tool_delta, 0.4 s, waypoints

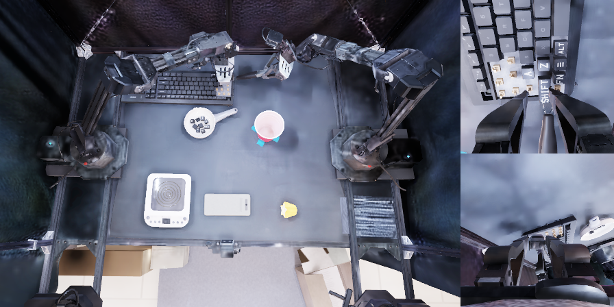R 119 917 541, -67 74 -3, -25 -26 -93, 23. L -23 958 541, -3 100 -1, 2 1 100, 23. Camera 1004, -1 97 25, 100 1 0

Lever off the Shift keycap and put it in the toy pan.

R500500500500500500477 L496502492498498501501
